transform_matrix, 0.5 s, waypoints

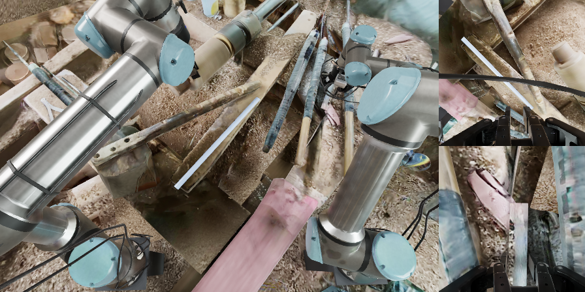R 660 -429 22, 0 0 -100, 43 90 0, 38. L 483 118 386, 4 -27 -96, 99 16 -1, 23. Camera -17 48 968, 42 1 -91, -2 -100 -2
right matrix: -0.904 0.428 0.001 0.660 0.428 0.904 -0.004 -0.429 -0.002 -0.003 -1.000 0.022; gripper: 0.038
left matrix: -0.156 0.987 0.039 0.483 0.948 0.160 -0.275 0.118 -0.277 -0.006 -0.961 0.386; gripper: 0.023

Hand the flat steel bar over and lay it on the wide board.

right matrix: -0.904 0.427 0.004 0.662 0.427 0.904 -0.005 -0.430 -0.006 -0.003 -1.000 0.022; gripper: 0.034
left matrix: -0.154 0.987 0.038 0.484 0.948 0.158 -0.276 0.118 -0.278 -0.006 -0.961 0.386; gripper: 0.052
